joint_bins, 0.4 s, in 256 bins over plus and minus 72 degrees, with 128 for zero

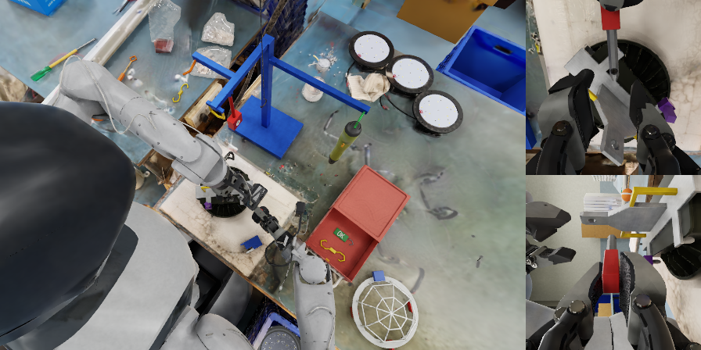R joints -80 -28 50 -101 45 -27 43, 304 -114 148, 22 97 -5, 4 -6 -100, 13. L joints -2 -66 1 -114 13 0 -71, 301 -42 203, 9 -29 -95, -100 -1 -9, 26. Camera 190 -218 992, 25 18 -95, 58 -81 0

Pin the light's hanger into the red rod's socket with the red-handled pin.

129 133 131 129 135 128 133 0 130 133 127 123 125 143 129 56
